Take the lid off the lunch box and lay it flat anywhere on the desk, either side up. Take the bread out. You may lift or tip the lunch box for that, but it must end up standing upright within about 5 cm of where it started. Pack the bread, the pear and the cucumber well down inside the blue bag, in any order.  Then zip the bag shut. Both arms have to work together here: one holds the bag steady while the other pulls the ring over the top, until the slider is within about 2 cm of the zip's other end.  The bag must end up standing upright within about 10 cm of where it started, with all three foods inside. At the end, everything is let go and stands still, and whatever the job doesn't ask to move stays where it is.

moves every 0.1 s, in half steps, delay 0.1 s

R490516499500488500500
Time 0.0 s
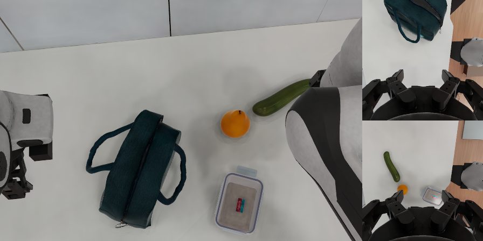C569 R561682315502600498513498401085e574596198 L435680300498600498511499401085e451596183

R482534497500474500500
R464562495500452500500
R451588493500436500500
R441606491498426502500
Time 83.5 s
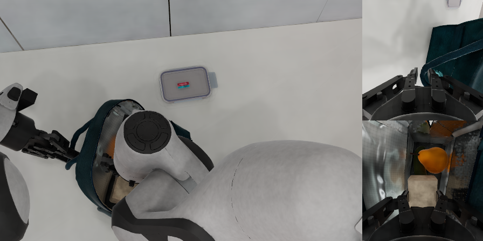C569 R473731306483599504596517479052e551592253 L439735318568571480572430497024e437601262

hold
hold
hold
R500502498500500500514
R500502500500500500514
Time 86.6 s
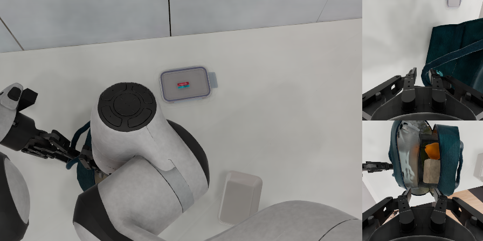C569 R469700295483598495595515473050e561588228 L439735318568571480572430496029e438600262

R488518433478498509492 L525468483490486502506
R488534431483502508492 L526468478483478504506
R485548423485504508492 L528468474479474505505
R485540439489504508500 L522474477483478504500
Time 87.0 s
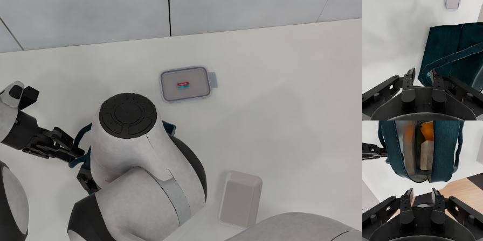C569 R468704287482598487595513471042e562588227 L442732318568570481572431503035e438599260

R483554451499508506500 L524474477483476506505
R480566461508512503500 L524476475483474506506
R478582460512514500500 L526476476481470507506
R481570465508510499500 L521480479485476506500
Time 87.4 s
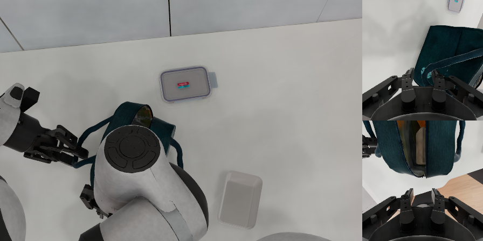C569 R468713279481598492593515466042e560588228 L445729315569570481572433518041e438597255

R482578473513510494500 L521482479483472508500
R480580485518510490500 L523484481481470507500
R477580489520512491500 L523486481480468509500
R479564489511508496500 L518490485487474506500
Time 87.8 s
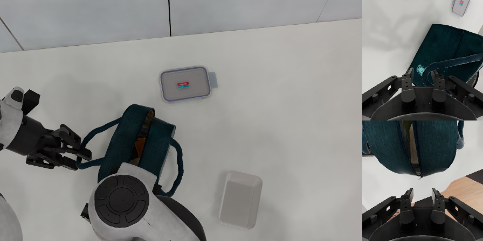C569 R467722276486599503592514463042e557589231 L447728314569570482572437530041e439595252

R481558493507506497500 L516490488489476506500
R484550502507506497500 L512492490489478504500
R483544504509506495500 L512492490487478504500
R480540501505506497500 L511492492489480504500
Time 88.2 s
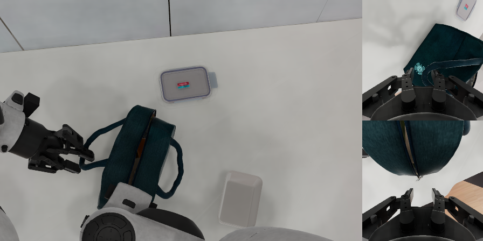C569 R467730275490599513591514461042e552590238 L448727312569570483570441539041e439594250

R475534502502506498500 L511492492491482505500
R475528506500504498500 L509492493491482505500
R475528506500504498500 L509494493493484505500
R477526505501504496500 L509494493493484503500
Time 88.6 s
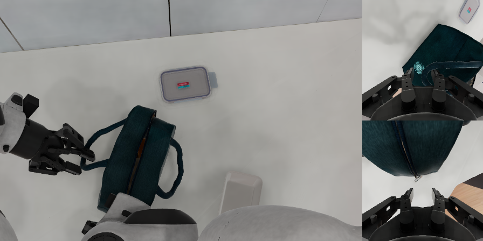C569 R467734274492598519590515460042e549591245 L448726312569570483569444546041e439594249

R479520503 L510492489485476506500
R481514505 L510490485474466508500
R483510508 L510490487479470507500
R484508510 L508492489489480504500
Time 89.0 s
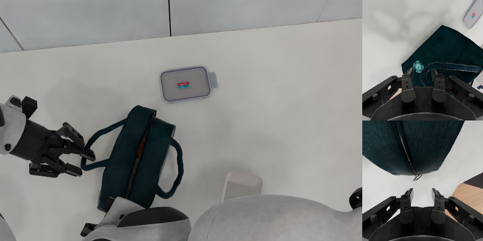C569 R466736274493598520590515459042e548592247 L449726311569570483565449556041e439593249

R486508510 L507494491495486503500
R487508508 L505496493497490504500
R485508508 L507496493497490504500
R485508506 L507496495499492504500
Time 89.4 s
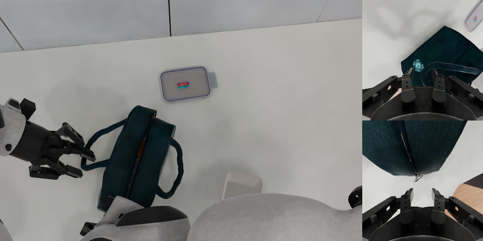C569 R466736274493598520590515459042e547592248 L449726311569570483564452560041e439593248

R487506504 L507496495500492502500
R489506504 L507494495500492502500
R491506505 L507494493500492502500
R491506505 L507494493500492502500
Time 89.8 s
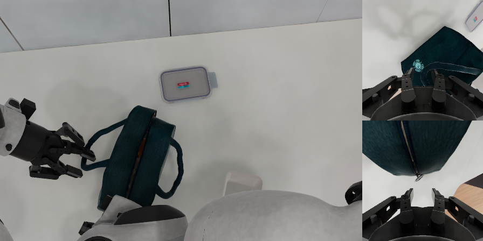C569 R465736274493598519590514459042e547592248 L449726311569570483564452560041e439593248

R491506505 L507494493500492502500
R491506505 L507494495500492502500
R491504505 L507494495500492502500
R491504505 L507494495500492502500
R491504503 L505496497500494502500
R492504501 L505496497500494502500
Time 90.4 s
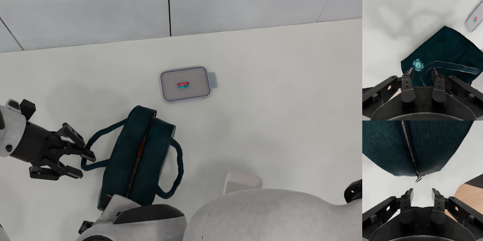C569 R465736275494598519590514458042e547593249 L449726310569570484563452561041e439593247

R494504501 L505498497500494502500
R494504501 L505498497500494502500
R493504503 L505498497500494502500
R493504503 L504498499500494502500
R493504503 L504496499
R493502503 L506496499
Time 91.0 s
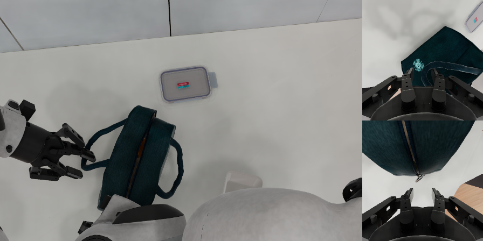C569 R465736274494598519590514458042e546593249 L449726310569571484563453562041e439593246

R493502503 L504496499
R496502501 L504498499
R496502501
R496502501
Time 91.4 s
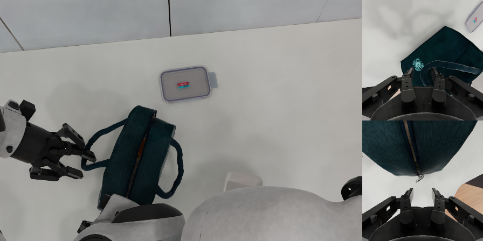C569 R465737275494598519590514458042e546593249 L449725310569571484563453562041e439592246

R496502501
R496502501
hold
hold
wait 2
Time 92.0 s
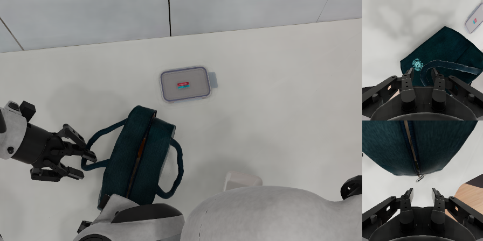C569 R464737275494598519590514458042e546593250 L450725310569571485562453563041e439592245

hold
hold
hold
hold
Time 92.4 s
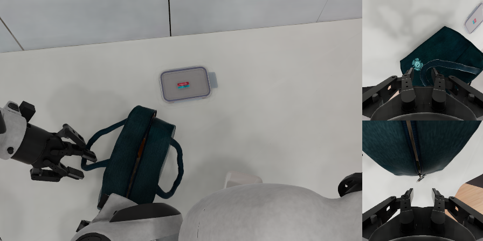C569 R464737275494598519590513458042e546593250 L450725310569571486562453563041e439592245

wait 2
R503496509496506499494 L502498498488488502500
R506494517492512499494 L505494497475476504500
R508492527490518501492 L511486494456456508500
R511492536488518500500 L516478490444442512500
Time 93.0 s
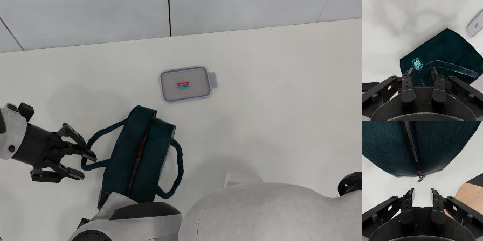C569 R464737276495598518588513455036e546593250 L450725310569571485557459571041e439592244

R513492532490512501500 L520470487435434513500
R512494526492506499500 L523466483433432514500
R510496514494502499500 L517468484446446512500
R506496503 L513474484458460510500
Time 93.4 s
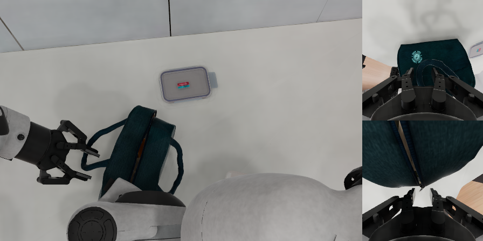C569 R465736281496599515585511448034e547593251 L453722309569571486529490595041e440591241

R504496499 L504486484475478506500
R503496496 L500494486487492504500
R503496496496500501466 L496500487493500503500
R502496498496500501466 L496500489
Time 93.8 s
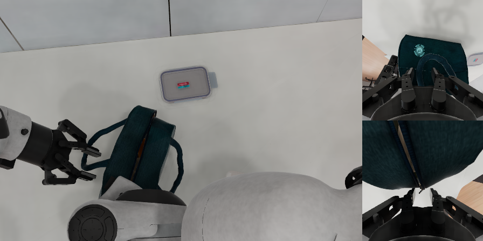C569 R466736281496599515585511448033e547593251 L455719309570570487515503599041e440590237

R503496496496500501467 L493500491
R503496496496500501482 L493500493
R502496498 L493500493
R502496498 L493500493
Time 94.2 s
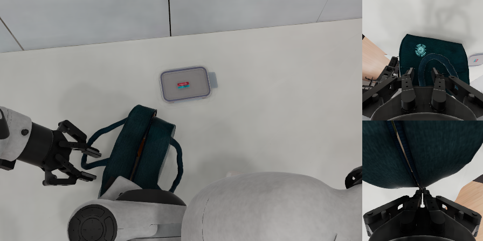C569 R466736281496599515585511448003e547593251 L455719308570570487514504599041e440590237

R502496498 L493500493
R502496498 L493500493
R503496496 L495500493
R504496499 L497498495
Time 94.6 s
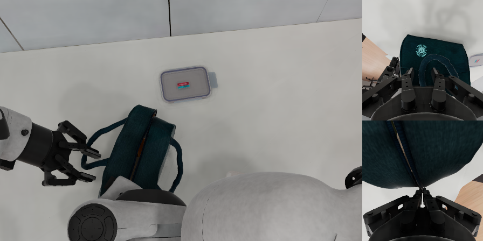C569 R466736281496599514585510448003e547593251 L455719308570570486515505599041e440590237

R504496499 L498498498
R504498501 L498496500500500500460
R504498499 L498496500500500500460
R504498499 L498496500500500500460
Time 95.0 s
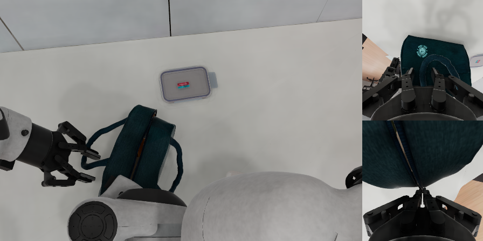C569 R466736281496599513585510448003e547593251 L455719308569571486516505599032e440590237

R504498499 L498498500500500500476
R504498499 L498498500500500500485
R504498499 L498498498500500500485
R504498499 L498498498500500500485
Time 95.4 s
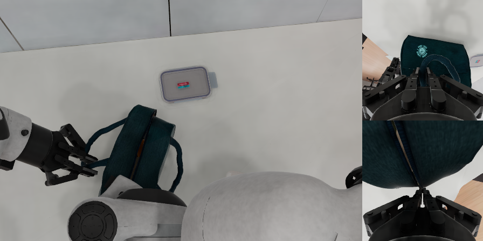C569 R466736281496599513585510448003e547593252 L455719308569571486515505599015e440590237

R504498499
R504498499
R504498499
R504498501
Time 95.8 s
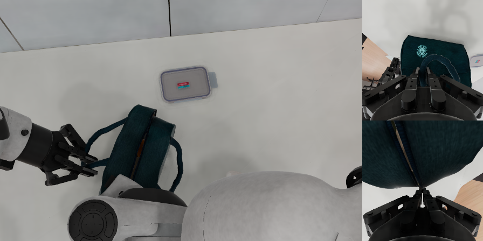C569 R466736281496599512585510448003e547593252 L455719308569571486516505599015e439590237

R504498501
R504496501
R504496501
R504496501
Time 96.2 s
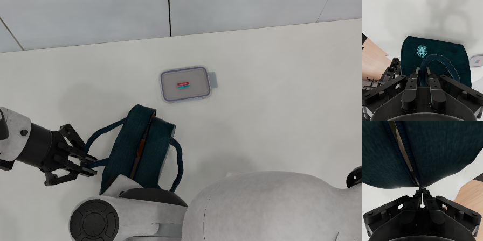C569 R466736281496599512585510448003e547593252 L454719308569571486515505599015e439590237

R504498501
R504498501
R504498501
R504498501
R504498501
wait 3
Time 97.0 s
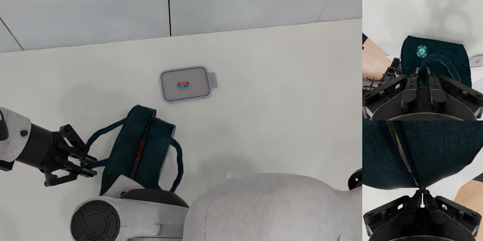C569 R466736281496599513585510448003e547593251 L454719307569571486515505599015e439590236

hold
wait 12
R495494495493500505497
R492490489484500510497
R494476485474498512497
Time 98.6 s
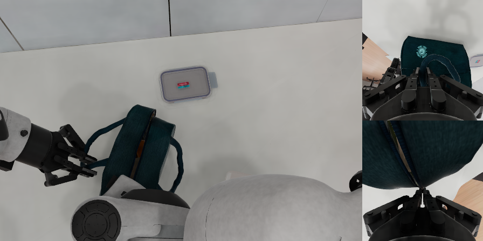C569 R465735279494599509584510447003e548592250 L454719307569571486515505599015e439590236

R500464486470496512497
R509452495473496508497
R516446502477496507497
R515440506481496503497
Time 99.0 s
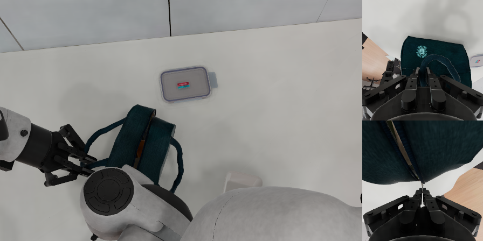C569 R465730278488599493583506445003e550591245 L454719307569571486515505599015e439590236

R511436506481496503497
R505434507486496502497
R504436511488496502497
R504440517491498505497
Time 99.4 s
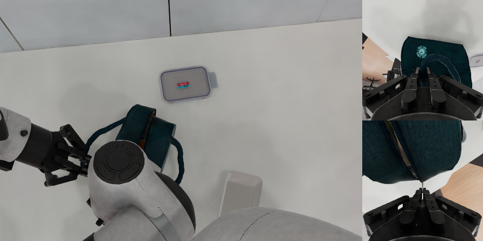C569 R467723279487598486583504445003e553590237 L454719307569571486515505599015e439590236

R505444519493498505497
R503448521497504506497
R501448522501510506497
R498452528505526505497
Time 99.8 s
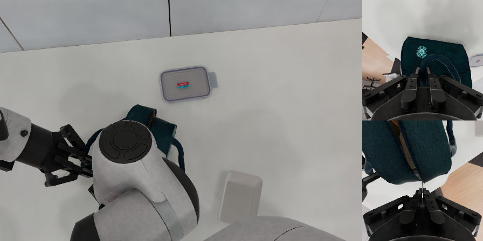C569 R468715283484598486582505442003e556589230 L454719307569571485516505599014e439590236

R498454530506540503497
R499458534506558501497
R499464536508570501497
R498470538508576503497
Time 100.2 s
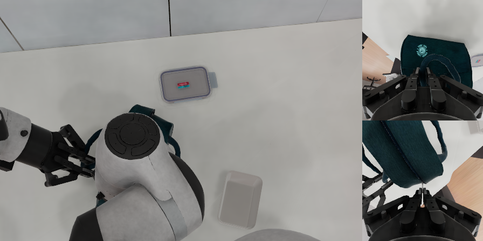C569 R468709289481598494565508424003e557589224 L454719307569571485516505599014e439590236

R500478538507578505497
R504482539505578505497
R504484539505580507497
R504486541503580509497
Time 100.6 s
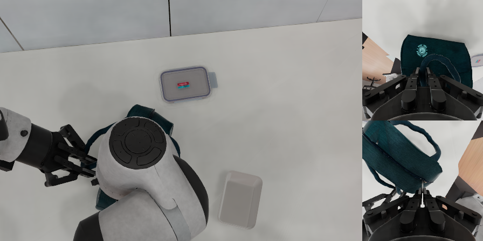C569 R469706295479598505530511405003e557590220 L454719307569571485516505599014e439590236

R506488541501580508497
R506488541499578510497e476512468
R508490542497578510497e472512470
R510492542495578509497
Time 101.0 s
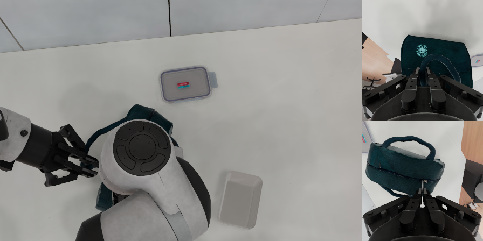C569 R470705301478597513489511401003e554591216 L454719307569571486516505599014e439590236

R508492542492580511497
R506492541490580511497
R506492541490578513497
R506492541490578511497
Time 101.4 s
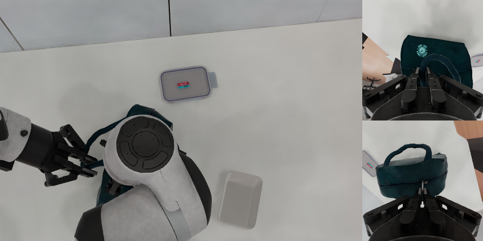C569 R473704307480596519450506414003e550592214 L454719307569571486516505599014e439590236

R508494544491578509497
R509494546491580507497
R511494546491580505497
R515492549490578502497
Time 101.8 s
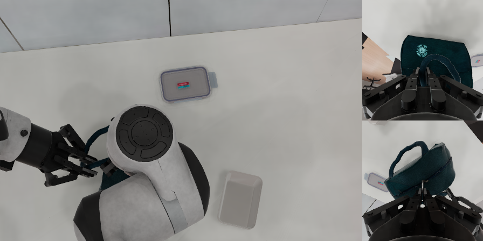C569 R475704313483596522423501437003e546594213 L454719307569571486516505599014e439590236

R514492553490578501497
R515492559488578498497
R517492565486578498497
R518494571481566495497
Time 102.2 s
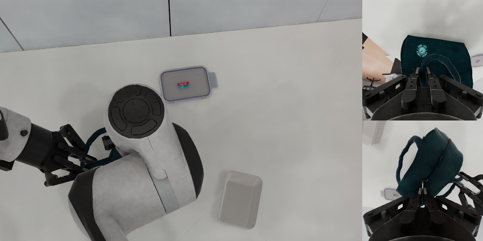C569 R479705320491597522404497473003e538597214 L454719307569571486515505599014e439590236

R517496577477556494497e423530555
R516498581470536496497e427526582
R514502583464522495497
R508510580462510500497
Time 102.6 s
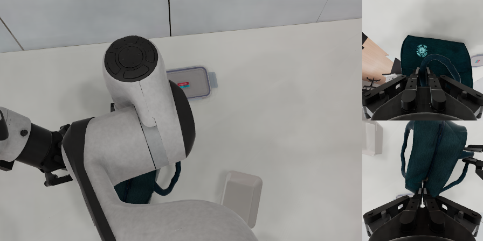C569 R484706332499600509400499502003e528600225 L454719307569571486515505599014e439590236

R505516576459504504497
R502522567456498508497e447546624
R499526563456496512497e447558622
R495536558460494510497
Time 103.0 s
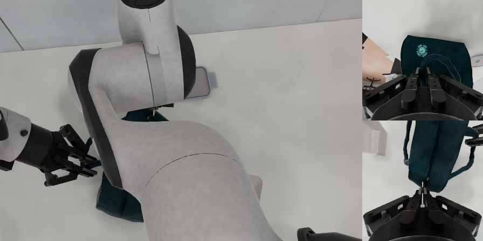C569 R487710341496599485400497506003e522605243 L454719307569571486515505599014e439590236

R494548554465494507497
R489558545469492505497
R488562539473492506497
R485562532479492505497
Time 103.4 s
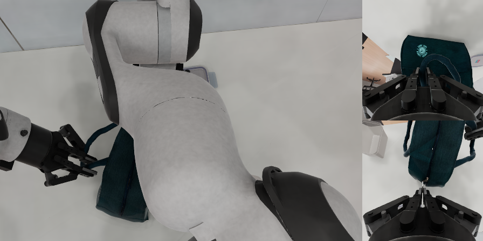C569 R488718346493595469400495507003e517612256 L454719307569571486515505599014e439590236

R484558528483492506497
R481552521489492504497
R480548515493492505497
R480542509497494506497
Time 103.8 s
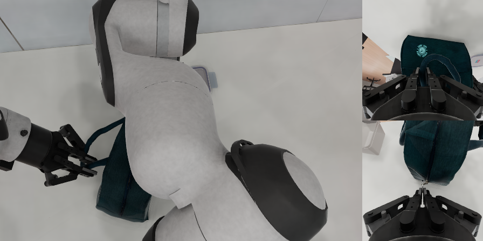C569 R488730348493592461400495508003e512621265 L454719307569571486515505599014e439590236

R483536506497494506497
R485532506499494506497e483530508
R486530510501494506497e485528506
R488522512503494507497
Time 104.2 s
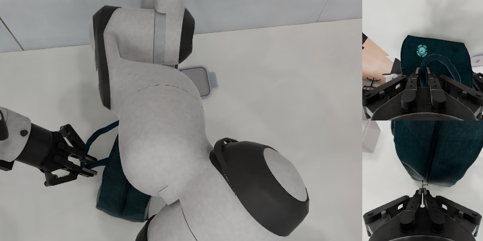C569 R487737346493591459400495508003e510626267 L454719307569571486516505599014e439590236

R490516513503492505497
R492506515503492505497
R494500515506492503497
R496500516506492503497
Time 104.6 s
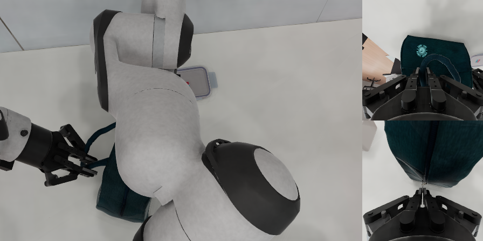C569 R486740346492590458400495508003e508628267 L454719307569571486516505599014e439590236

R496500516506492503497
R496500516506492503497
R496500516504494503497
R496500516504494503497
R496500514504494503497
R496500514504494503497
R496500514504496503497
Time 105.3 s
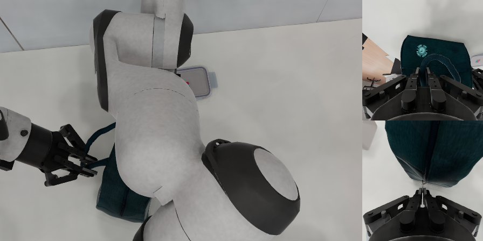C569 R486740346492591459400494507003e508628267 L454719307569571486516505599014e439590236

R496500514
R496500514
R496500514
R496500512
R496500512
R499500510
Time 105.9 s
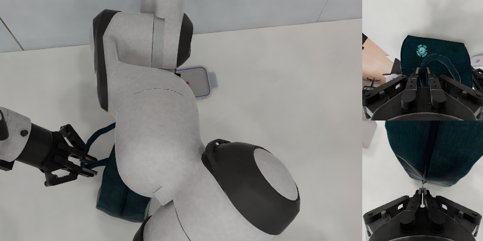C569 R486740347492591459400493506003e508628267 L454719307569571486516505599014e439590236

R499500508
R499500508
R499500508
R499500508
R499500508
R499500508
R499500506
R499500504
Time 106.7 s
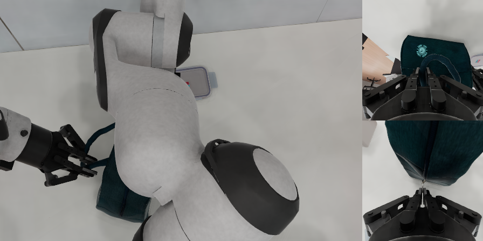C569 R486740347491591460400493505003e508628267 L454719307569571486516505599014e439590236

hold
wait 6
R502502500500500500538 L500500502500502500533
R502502500500500500538 L500500502500502500533
R502502500500500500537 L500500502500502500533
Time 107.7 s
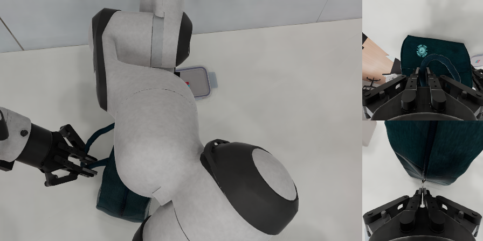C569 R486740348492591460400493505009e508628267 L454719307569571486515505599020e439590236

R496496497498500500525 L502498500500502500522
R487488492498500502513 L506494503502504500509
R481482491 L508492503
R481480489 L508492503
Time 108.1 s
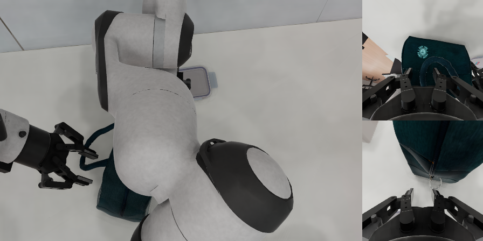C569 R488742349493592461400495505040e507630268 L453720307569571486514506599047e439590237

R483482489 L508492503
R486482488 L508494503
R486482488 L508494503
R486484488 L508494501
R486482488 L508494501
R486482488 L508494501
R486482488 L508494501
R490454513508500501506 L483468506502504500507
R496426538518500499506 L456442510502504500507
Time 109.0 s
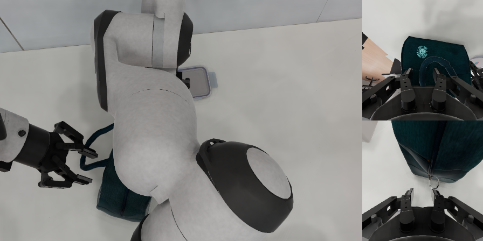C569 R488742350493592461400495504040e507630268 L453720308569571486514506599047e439590237

R501394549522502499519 L433416512500504500513
R503372545521500497514 L417398512500502498506
R501398518512500498513 L439416503501502496506
R499432496 L466442495
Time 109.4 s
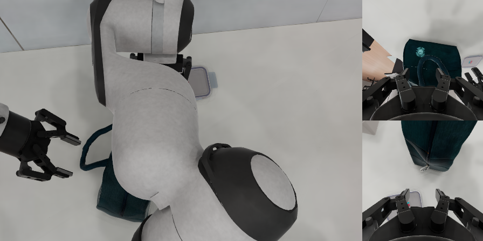C569 R488728360494596473400494503060e508627266 L442710312568572486515505599059e438590235

R499464480 L494468487
R502482474497504495500 L507482483
R502486474495504495500 L509484483
R500486474496504497500 L506486487
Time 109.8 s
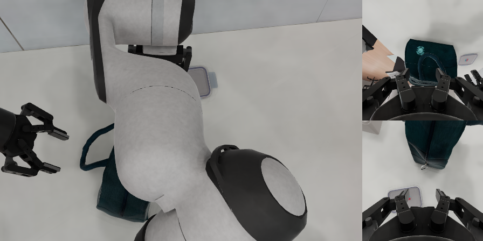C569 R488726361494596474400495502060e509625265 L441708312569571485515505599059e437589234

R500486476496504499500 L503488492
R501486478496504499500 L501490494
R501486478496504499500 L501494496
R501486478496504499500 L501496496
